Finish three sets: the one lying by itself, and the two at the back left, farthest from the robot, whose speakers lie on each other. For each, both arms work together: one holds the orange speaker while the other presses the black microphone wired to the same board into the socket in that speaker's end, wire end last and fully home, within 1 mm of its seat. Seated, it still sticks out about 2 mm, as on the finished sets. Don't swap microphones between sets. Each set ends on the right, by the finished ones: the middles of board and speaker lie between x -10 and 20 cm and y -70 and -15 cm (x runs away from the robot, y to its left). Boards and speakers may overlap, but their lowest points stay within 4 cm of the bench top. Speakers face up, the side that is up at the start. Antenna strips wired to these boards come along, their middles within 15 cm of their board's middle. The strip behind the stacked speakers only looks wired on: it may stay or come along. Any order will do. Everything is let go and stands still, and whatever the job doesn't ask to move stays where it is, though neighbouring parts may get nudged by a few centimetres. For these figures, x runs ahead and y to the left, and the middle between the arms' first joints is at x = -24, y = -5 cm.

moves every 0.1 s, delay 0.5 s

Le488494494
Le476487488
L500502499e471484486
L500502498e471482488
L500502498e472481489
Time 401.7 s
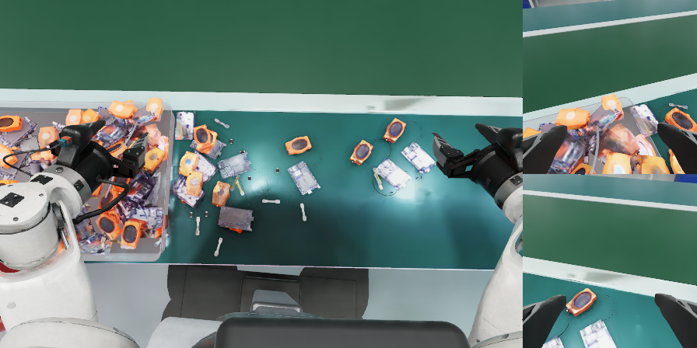C576 R590657309483558580598499522083e571647192 L438660311524559577596499470083e444644189

L500502499e472480491
L500503498e467475492
L500504498e465472492
L500503498e463469494
L500502499e463466496
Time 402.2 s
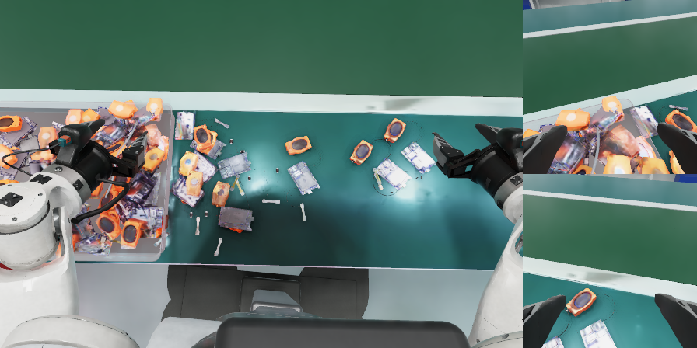C576 R590657309483558580598499522083e571647192 L438659311524558578596498471083e433637185

L500502499e463465498
L501502499e464463501
L500502499e465462503
Le467461506
Le468461509
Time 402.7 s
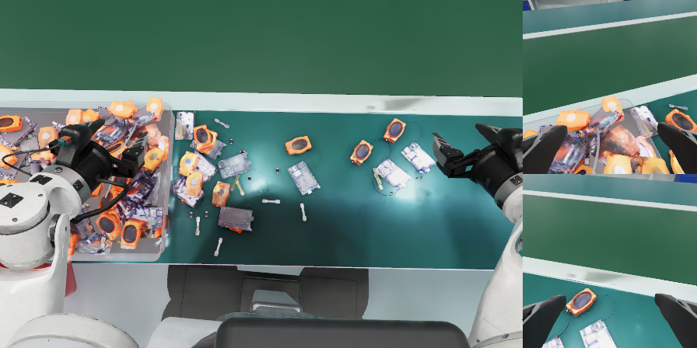C576 R590657309483558580598499522083e571647192 L438659311525559577595500470083e421628183

L501502500e469460511
L502501500e471459514
L502501500e473459516
L502501501e475459518
L502502501e476459521
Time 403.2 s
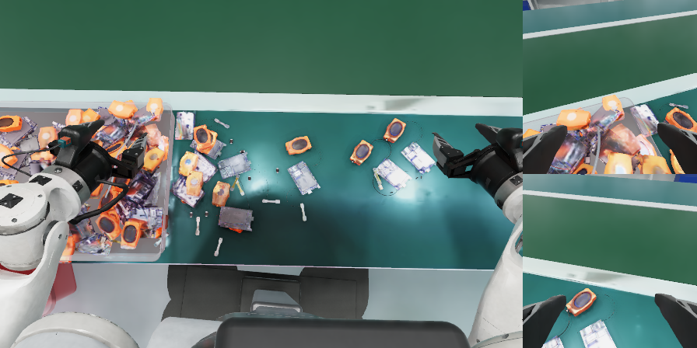C576 R590657309483558580598499522083e571647192 L437659311524559577595500470083e408614184

L502502501e479459523
L503502501e481459525
L503502501e483460527
L505502501
L505502502
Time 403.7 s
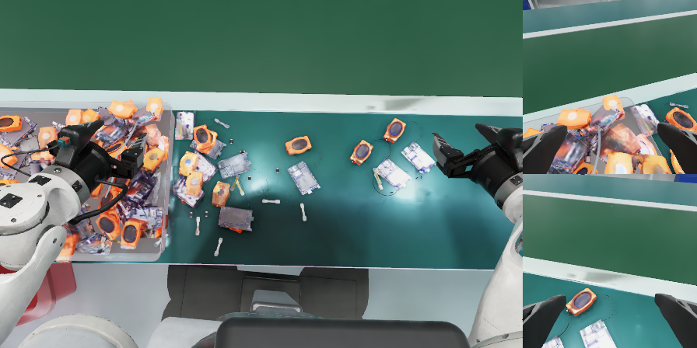C576 R590657309483558580598499522083e571647192 L437659311524559577595500470083e399599189

L505499503
L503500502
L503501500
L502503498
L501501499
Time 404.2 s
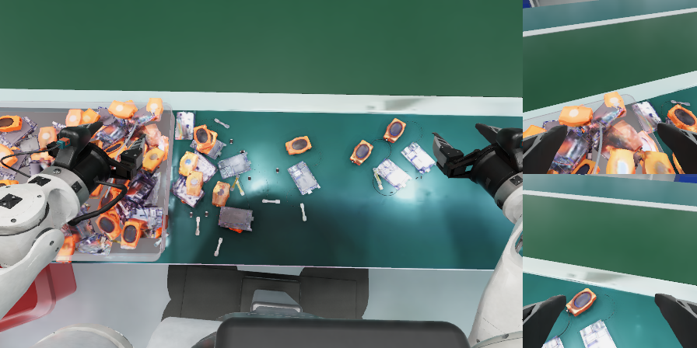C576 R590657309483558580598499522083e571647192 L437660310524560577595500470083e394588195

hold
hold
hold
hold
hold
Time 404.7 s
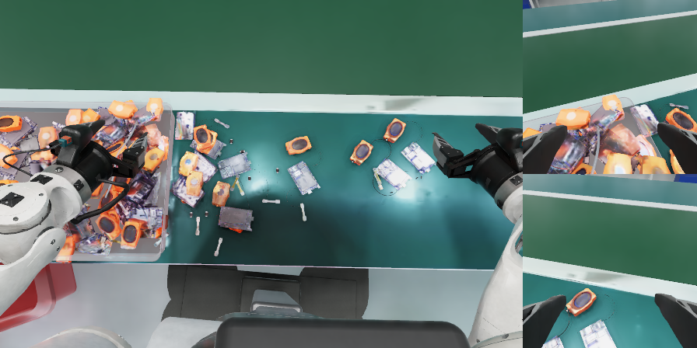C576 R590657309483558580598499522083e571647192 L438660311524559577596499471083e393586197

R494502500500496499471 L508502499499499500460
R488503501499492499471 L515503499498499500460
R472508501498481498483 L534507497494498500460
R460511503498473496500 L546510496492496501468e489508546
R451515503497467495500 L563511494491496501481e490497584
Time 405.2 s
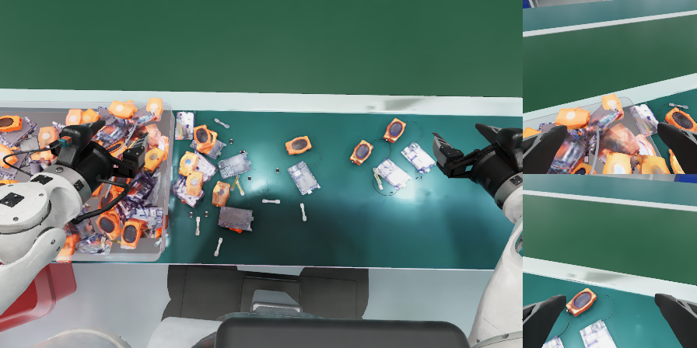C576 R590657309483558580598499522083e572647192 L438660311524559577596499470083e393586199

R444516503497462495500 L567512495490495501493
R442517504497460494500 L572514492489496501500
R442516504497460494500 L568515493489495502500e559476633
R442516504497461494500 L566518493490495502500e576484612
R443517504497461494500 L560520496491494504500e580501582
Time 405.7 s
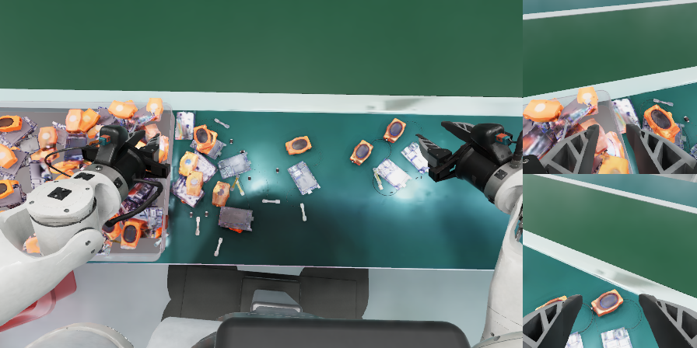C576 R577660310462561569586496551054e583645195 L452664310518567572598498478022e392586216

R445520502497460494500e508482577 L560525492490494501500
R448522501497460493500e495480577 L555529491491494501500
R457524498498465493500 L542527494493495501500e570497528
R459521498498469495500 L531524497496497501500e556495516
R473516498498479496500 L514515503
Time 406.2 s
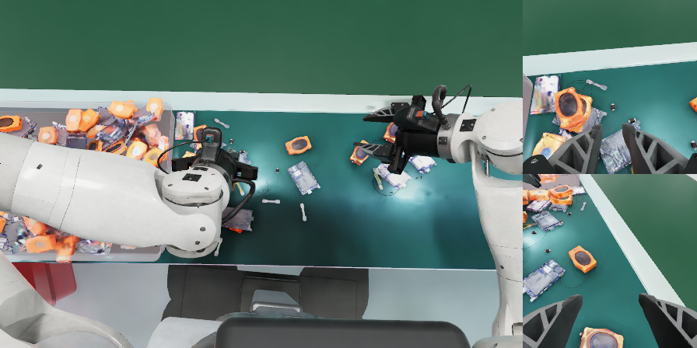C576 R547669312433569526530494595054e600640220 L487672304507581559599498490018e415580273

R483509500499488498500e491486527 L505509504500499501500
R494505500499495499500e501489514 L500505502
R501503501 L501502501e507493501
R502501501 Le506492501
L499499504
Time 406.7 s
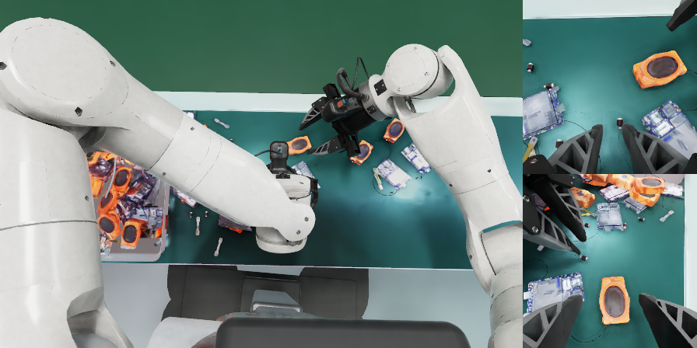C576 R523680312438576480468499595054e595635252 L509685298502588547600500498018e450582290

L499500502
L499499502
L499499502
hold
hold
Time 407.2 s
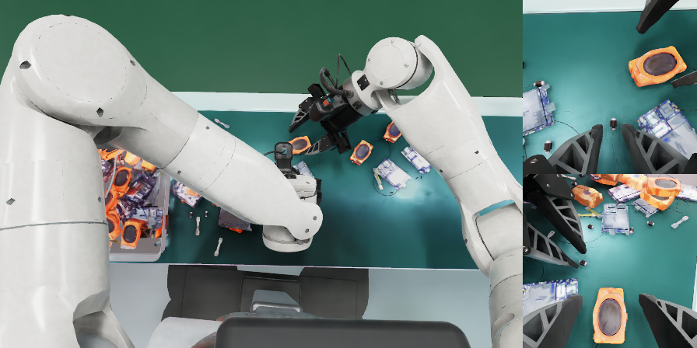C576 R521682312441576474461501592054e593632258 L510687298501588547600500498018e454581291

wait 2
R500503501500501500500 L501503502
R500507501500503500500 L501505503
R500513500500504500500 L501506501
R500517500500505500500e510494499 L501505499e516488501
R500513500500503500500e511490503 L501503499e519483501
R504509499 L500499503
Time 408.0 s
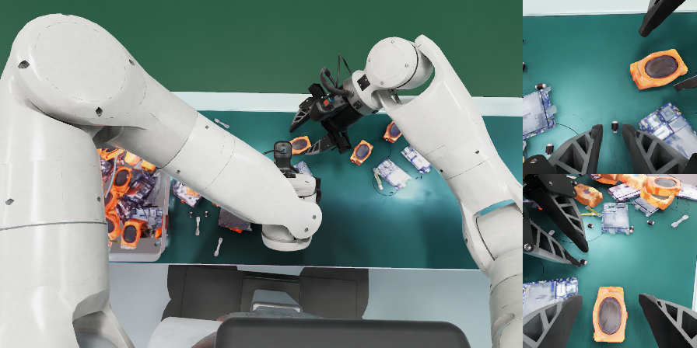C576 R521682312441576475461500592054e593632258 L510687299500588547600500499018e454581291

R500502500
hold
hold
hold
R500500499500500500472 L501500500500500500488
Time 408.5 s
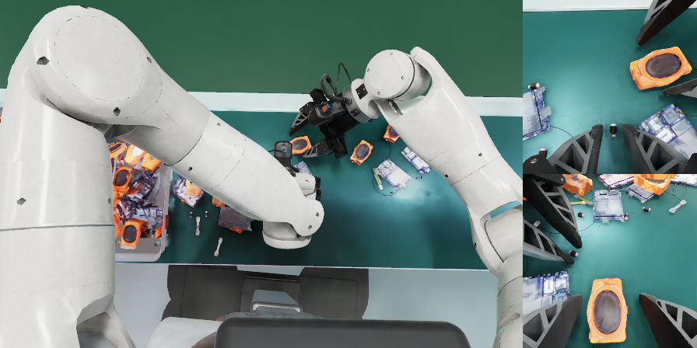C576 R521688312439576479466500594054e596630257 L510689299500588547600500499018e458578291

R500500499500500500472 L500500500500500500488
R500500500500500500484 L500500500500500500495
R500501500499500500494
R500501500499500500494
R500501499500500500494
R500499499500500500504 L500498499
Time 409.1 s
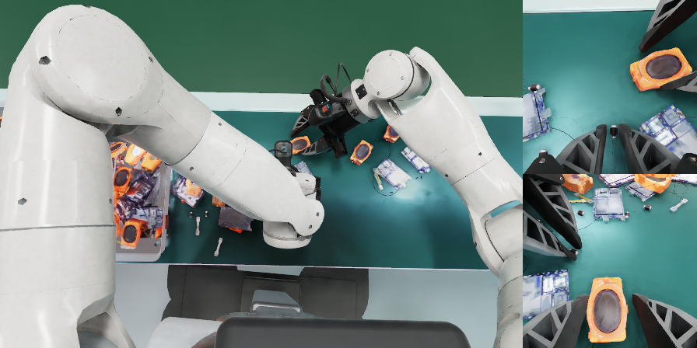C576 R521688313439576479466500594037e596630257 L510689299500588547600500499008e459577291

R500497499 L500497499
R501493493500497500500 L500494499500506500500
R501490488500494500500e512487505 L500492499500512500500e502477498
R501489482500491501500e514485506 L499492499500522500500e501468496
R503490479501489500500 L499492498500530500500
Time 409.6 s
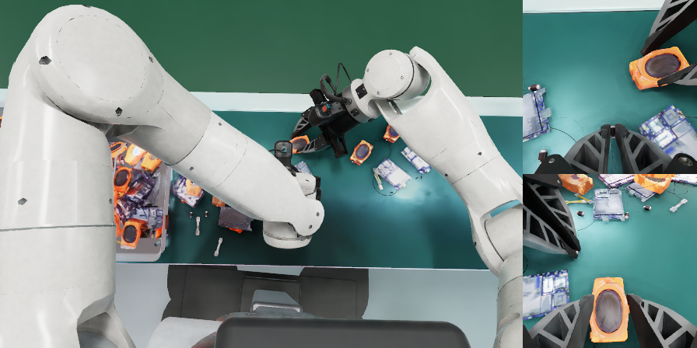C576 R521688313439576478467500594032e596630257 L510689299500588547600500499004e459577291

R501492482500491500500 L497493497500534501500
R500495487500493500500 L497494497500537501500
R501497494500497500500e507488506 L497494498500536501500
R501498498e508485507 L496495499500534501500
R502500501 L498496500500527501500
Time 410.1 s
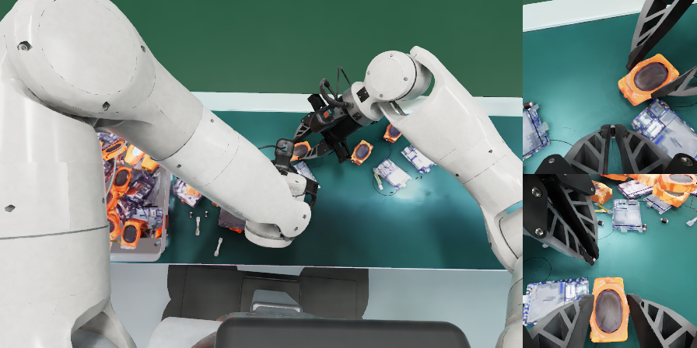C576 R521685307441576473458500591032e600626258 L511686299513588546597499474004e459568290

L499497504501520501500
L502498504501511500500
Re503490506 L500499504501504501500
Re503490506
R503501501 Le496502500
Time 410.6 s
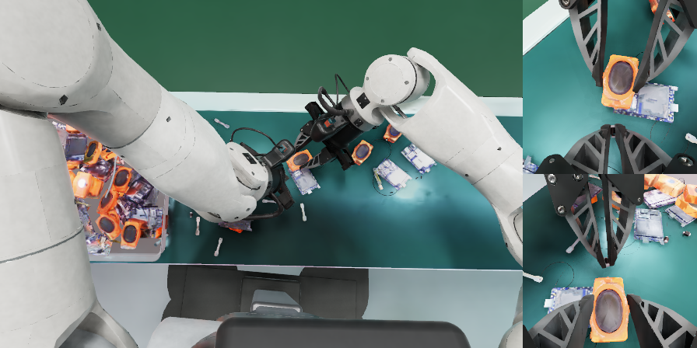C576 R521683302443576468452500587032e603622259 L512683297538588528561499421004e455555286

Le495502501
hold
hold
hold
hold
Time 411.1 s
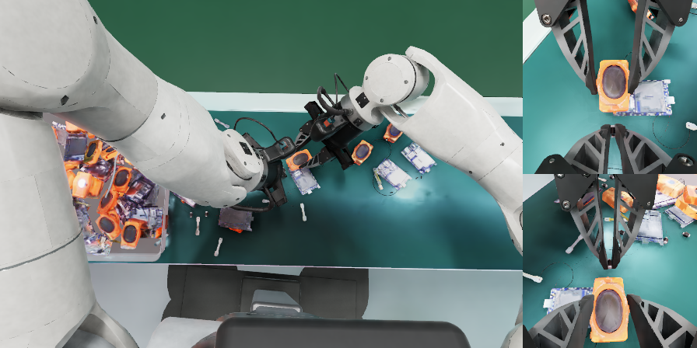C576 R521683302443576469451500587032e604620261 L512682298541588523549500413004e456552285

hold
hold
hold
hold
L502501502
